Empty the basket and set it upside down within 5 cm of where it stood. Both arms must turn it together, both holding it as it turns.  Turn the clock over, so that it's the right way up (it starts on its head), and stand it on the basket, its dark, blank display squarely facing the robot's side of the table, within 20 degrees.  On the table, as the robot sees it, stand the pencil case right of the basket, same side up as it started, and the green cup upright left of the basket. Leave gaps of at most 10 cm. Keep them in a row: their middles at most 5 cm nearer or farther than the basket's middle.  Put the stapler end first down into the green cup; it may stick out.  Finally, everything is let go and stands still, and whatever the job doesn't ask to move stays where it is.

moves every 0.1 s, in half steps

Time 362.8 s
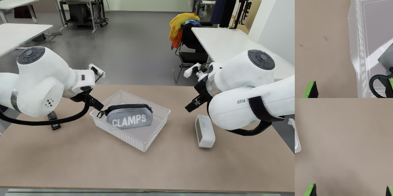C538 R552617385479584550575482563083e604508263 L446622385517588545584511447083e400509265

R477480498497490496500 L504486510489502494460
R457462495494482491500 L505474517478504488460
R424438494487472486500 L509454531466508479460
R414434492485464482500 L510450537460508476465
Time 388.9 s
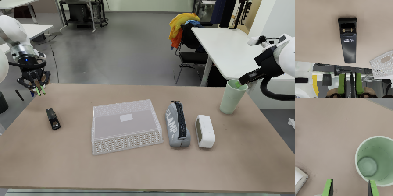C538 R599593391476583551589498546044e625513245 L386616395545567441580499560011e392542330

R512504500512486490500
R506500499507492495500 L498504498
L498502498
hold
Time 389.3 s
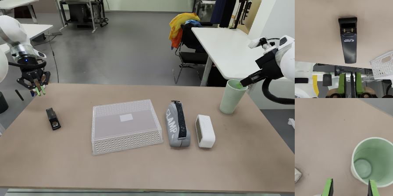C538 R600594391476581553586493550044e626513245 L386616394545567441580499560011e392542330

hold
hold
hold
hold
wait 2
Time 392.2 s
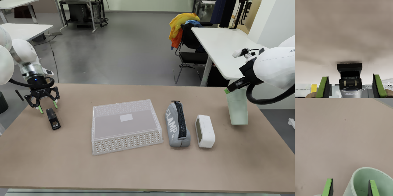C538 R596608401474586545586499551045e621509265 L389638390544567440580500559055e396542330

R503498493464498502500
R501498492462498504500
R499498494462498504500
R499500492460498505500
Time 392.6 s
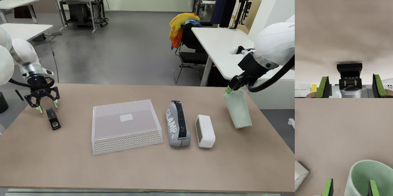C538 R595608398471594519585516550045e616509273 L389638390544567440580500559055e396542330

R501496494462498502500
R501494496466498504500
R501496494468498503500
R503498495476498502500
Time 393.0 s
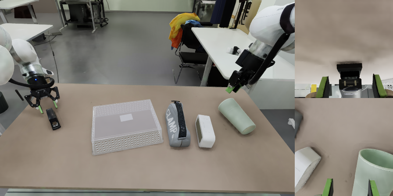C538 R595608397469595496584529546045e608510284 L389638390545567440580500560055e396542330

R502496500482498501500
R502498500492500501500
R506498499
hold
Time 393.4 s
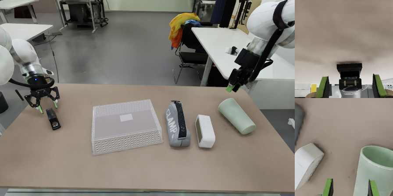C538 R595607397468594490583532545045e605511289 L389638390545567440580499560055e396542330

hold
hold
hold
hold
hold
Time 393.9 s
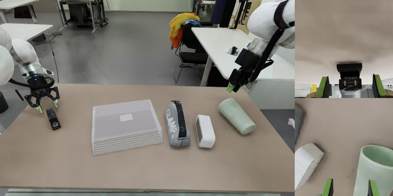C538 R596607397468594490583532545045e605511289 L389638390545567440580499560055e396542330

hold
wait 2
R497506507493500493495
R492510512486500486495
R486516523476498478500
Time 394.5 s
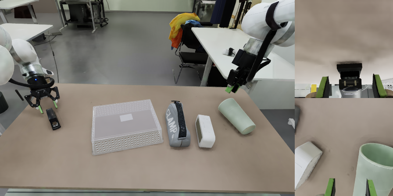C538 R595609397475595484586530542039e601513294 L389638390545567440580499560055e396542330

R483516529473498474500
R485514529471498472500
R485512529471500472500
R486514527471500472500
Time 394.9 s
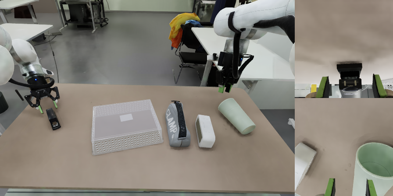C538 R591613402494593464590520538039e588524311 L389638390545567440580499560055e396542330

R486518527471498472500
R491530518471498472500
R496540511471500474500
R501554504471500474500
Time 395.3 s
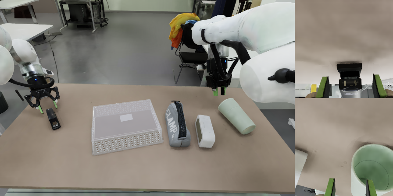C538 R590621405512583446593509535039e580541327 L389638390545567440580500560055e396542330

R500560500471498474500
R504552485478498477500
R508540472485498482500
R509518466492500491500
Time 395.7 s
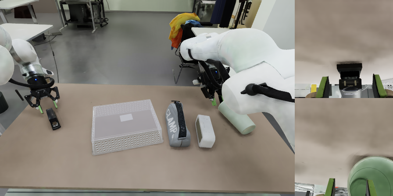C538 R591632402524572435594501535039e577554334 L389638390545567440580500560055e396542330

R507512470495500495500
R505512479
R504510485497498496500
R501504492
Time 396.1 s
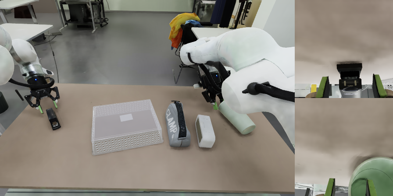C538 R593634397526569433594499535039e576552332 L389638390545567440580500560055e396542330

hold
hold
hold
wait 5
R500500498500500500460 L500500500500500500460
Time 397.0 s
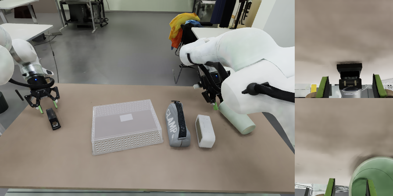C538 R593634397526569433593499535039e575552332 L389638390545567440580499560055e396542330

R500500498500500500460 L500500500500500500460
R501500496500500500464 L500500500500500500460
R501500496500500502472 L500500500500500500460
R501500496500500500481 L500500500500500500466
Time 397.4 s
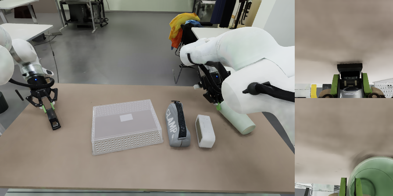C538 R593634396526569433593499535008e575550331 L389638390545567440580499560027e396542330

R500500500500500500490 L500502500500500500473
R501484496509500503492 L500468500500500500473
R503468493519500505492 L500436500500500500473
R504446485534500510492 L497394492510508496490
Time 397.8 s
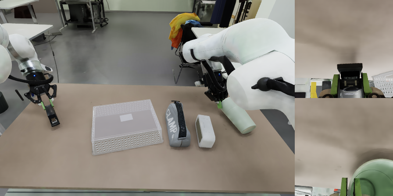C538 R593632396524574437594499535007e575545328 L390633390545567440580499560026e395541329

R505436479538500512492 L491382485521516494490
R504440477540500511492 L490414475533524488490
R505442479540500509492 L489450471540528485490
R497442484540496511492 L487476470542530485490
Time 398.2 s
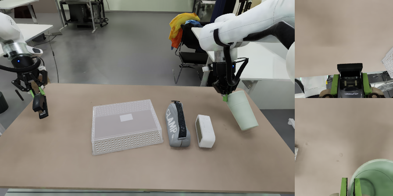C538 R593616393516592465594497535007e587520303 L387613387542577451589477541026e395526314

R491438485539496514492 L489470469542530485490
R487434492539494514493 L489460471540532487490
R483436495537492514493 L489462471540532487490
R477436496537492514493 L489468471540532487490
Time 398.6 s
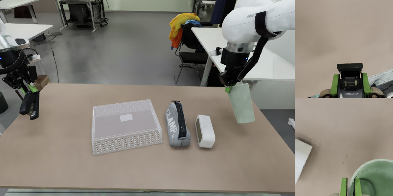C538 R590602392505600492592498539007e607510282 L385605382541585466591460509026e394516297

R477436498537492516493 L489466471542532487490
R476434500539492516493 L487464472540534487490
R476436500539492514493 L489464473540534487490
R465438498539492514493 L488466476541534489490
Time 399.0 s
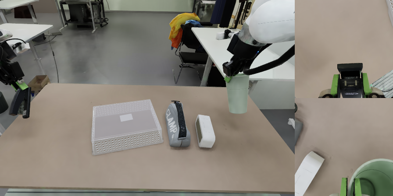C538 R585590392494598517590498544007e624510268 L383598378543588480585453478026e393511282

R455440497537490514493 L489466473541534489490
R430446495537490514493 L491462473538534487490
R412452494537492514493 L490464475538534487490
R391468492533494513493 L490464477540534487490
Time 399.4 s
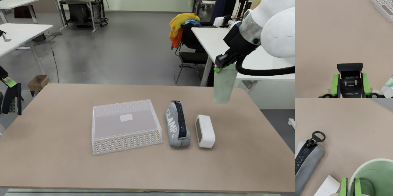C538 R567578391479588543587496550007e632513257 L380589372549587495569459440026e391509266

R391476492528496511493 L492464475540534487490
R404482496524496508493 L492464475541534489490
R416484498519498507493 L490464477541534489490
R445490501513500504493 L494464479541534489490
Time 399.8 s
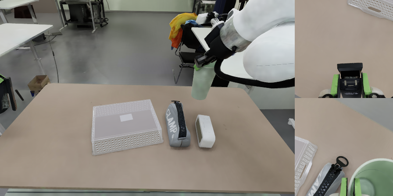C538 R548575390472579555585494552007e629512256 L378581368556582508547476415026e389510255

R460490501511498502493 L492464477541534489490
R484494503 L494468479537530490490
R496496501 L495472481531526491490
R505496503 L498482488521518494490
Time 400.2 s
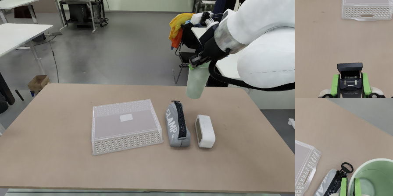C538 R544574389471577557585493552007e627511257 L376574364564575515527496404026e387512248

R500494502 L501486492514512498490
R500494502 L503492495508506499490
R500496502 L504496497
hold
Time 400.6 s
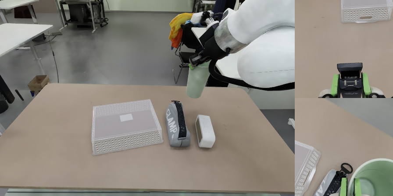C538 R544574390471576558585493552007e627511257 L376573363565574516524500403026e386512246

hold
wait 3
R466500493500498500493
R431502485498494500493
R385504477498490500493
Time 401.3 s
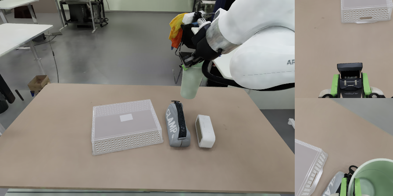C538 R538574388470577557584492554007e625510258 L376573363565574516523500403026e386512246

R368504477498488502493
R362502474498488502493
R364504474498490500493
R366500476498490500493
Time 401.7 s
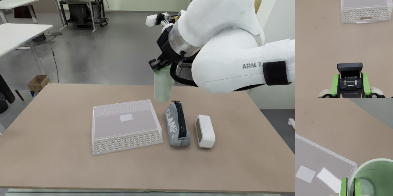C538 R506575381465577553578493562007e611508267 L376573363565574516523500403026e386512246

R364502474498488500493
R366502474498488500493
R364502474498488500493
R362502474498488500493
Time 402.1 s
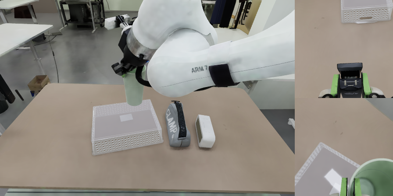C538 R477576375460577549572494569007e596509275 L376573363565574516523500403026e386512246

R364502476498488500493
R364502476498490500493
R364500474498490500493
R362500474498488500493
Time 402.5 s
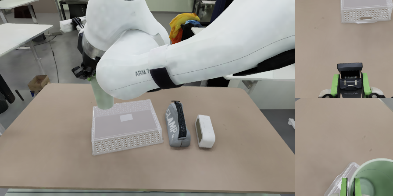C538 R449577369455578544566495575007e578514283 L376573363565574516523500403026e386512246

R364502474498488500493
R364502476498488500493
R362502474500488500493
R389542480500490500493
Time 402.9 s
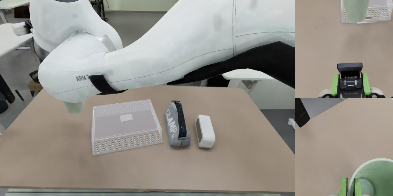C538 R421579363452578540559496580007e561525289 L376573363565574516523500403026e386512246

R417584488500492498493
R464620500
R486624502
R502586500
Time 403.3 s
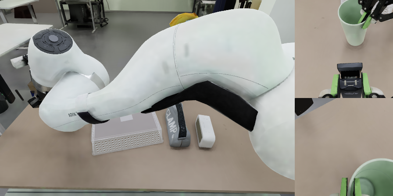C538 R414603363451579538557496582007e551534293 L376573363565574516523500403026e386512246

R502544498
R500508498
R502506498
R500504500
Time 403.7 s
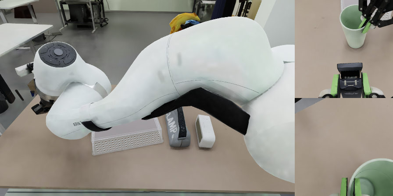C538 R414607362451579538557496582007e550535293 L376573363565574516523500403026e386512246

hold
hold
hold
hold
R500500500500500500538
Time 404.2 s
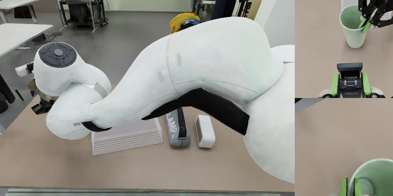C538 R414607362451578538557496582008e550535293 L376573363565574516523500403026e386512246

R500500500500500500538
R500500500500500500536
R500500500500500500527
R511470490500500500518
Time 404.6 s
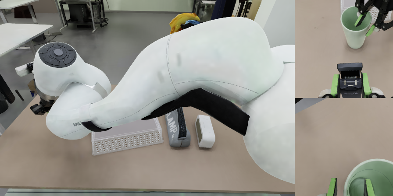C538 R414607362451578538557496582039e551534292 L376573363565574516523500403026e386512246

R523438482500500500510
R559408476496506499500
R587404477491510495500
R616432493487518494500
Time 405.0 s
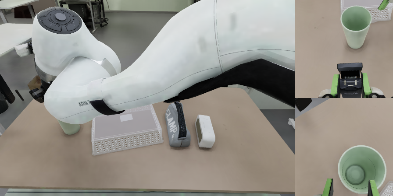C538 R423590359453579539561497580044e560525288 L376573363565574516523500403026e386512246

R631460504483524493500
R638478511483526493500
R636474512483526493500
R637474509483526493500 L523500502
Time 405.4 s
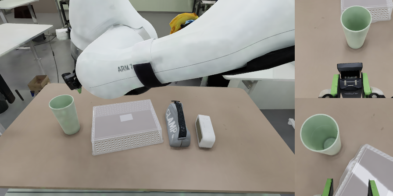C538 R454582362466587536576504564044e579514281 L377573363565574516523500403026e386512245

R637480509480526491500 L548498506
R637492509480526491500 L581496511
R637494507483526493500 L594494515
R637506505483526493500 L600494516
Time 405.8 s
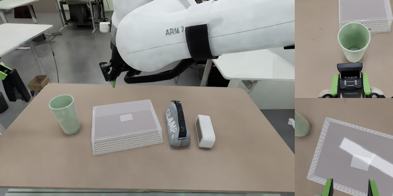C538 R483579365478593529588507547044e593509276 L393572365565574515523500403026e387513241

R638514503483526493500 L598494516
R634526504483524493500 L596496514
R633532504483524493500 L596496514
R632542500483524493500 L583496512
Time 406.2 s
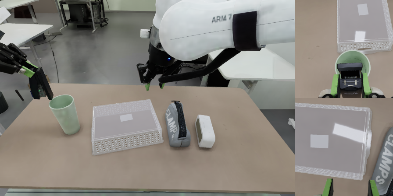C538 R512585367488597520596506528044e604508270 L413571367565574516523500403026e388514239

R628546503485524494500 L573494512
R628552499485522494500 L550496508
R626554499485522494500 L536496506
R624554500485522494500 L515498504
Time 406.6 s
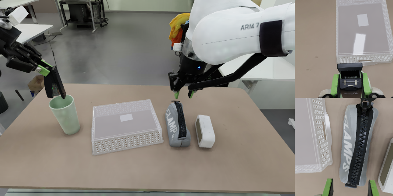C538 R538596368495599510599504510044e611508266 L422571369565574516523500403026e388514239

R624554502485522494500 L504498501
R609548500487520494500
R593540501489516494500
R562526498493510495500
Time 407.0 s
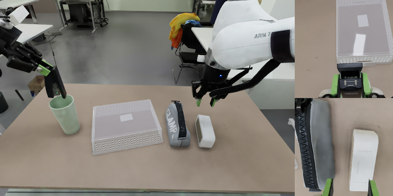C538 R558604368499600502600501497044e613508264 L423571369565574516523500403026e388514239

R546520498495508497500
R520508499
R508504497
hold
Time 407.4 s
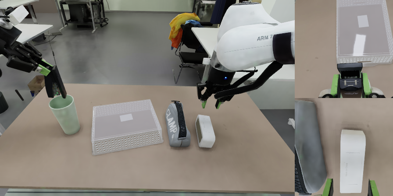C538 R564607368500600500600500493044e614508264 L423571369565574516524500403026e388514239

hold
hold
R502518498500498500529 L505518503
R502534498500500500529 L509536505
R500558500500500500526 L509562505
